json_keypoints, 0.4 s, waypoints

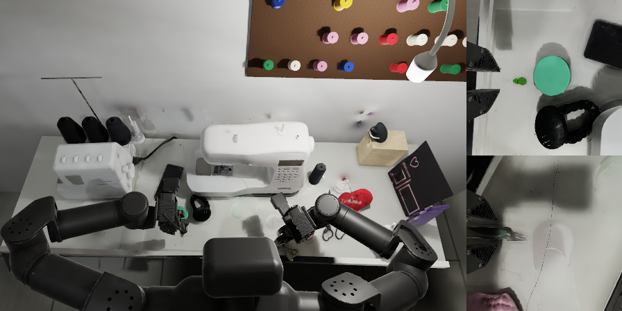R 263 -181 25, -4 8 -100, 49 -87 -9, 30. L 261 206 103, 0 0 -100, 10 -99 0, 25. Camera -15 13 1243, 46 1 -89, 5 -100 1
{"right": {"points": [267.4, -190.6, 145.0, 250.3, -159.5, 27.6, 274.9, -202.9, 23.3]}, "left": {"points": [261.1, 206.2, 223.3, 263.3, 184.2, 103.2, 258.7, 228.5, 103.3]}}

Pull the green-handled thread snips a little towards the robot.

{"right": {"points": [266.6, -189.2, 144.1, 251.8, -163.1, 26.3, 270.9, -196.5, 22.8]}, "left": {"points": [261.1, 206.3, 223.4, 263.2, 184.3, 103.3, 258.7, 228.6, 103.4]}}
